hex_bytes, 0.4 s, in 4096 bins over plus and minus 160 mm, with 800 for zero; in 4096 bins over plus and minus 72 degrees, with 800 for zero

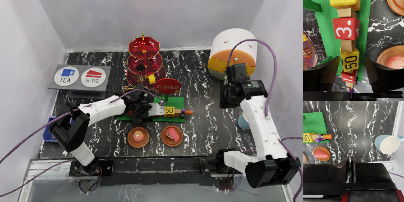R 293 738 412, 5 89 45, 100 0 -9, 5. L -64 891 455, 40 89 23, -4 27 -96, 69. Camera 940, -2 86 51, 100 2 0

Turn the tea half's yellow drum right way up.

800800800800800800F4D7FF8048097FC8017FC792
